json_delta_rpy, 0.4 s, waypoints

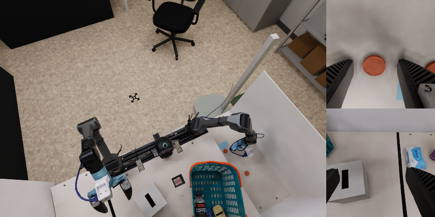R 210 -274 491, 78 4 -62, 4 -100 -1, 93. L 217 555 14, -1 -1 -100, 0 -100 1, 61. Camera 247 -72 1352, -38 18 -91, 43 90 0

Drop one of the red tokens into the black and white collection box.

{"right": {"position": {"x": 0.1, "y": -0.1, "z": 0.1}}, "left": {"position": {"x": -0.3, "y": -2.2, "z": -4.4}, "rotation": {"roll": -0.4, "pitch": 0.0, "yaw": -0.1}}}
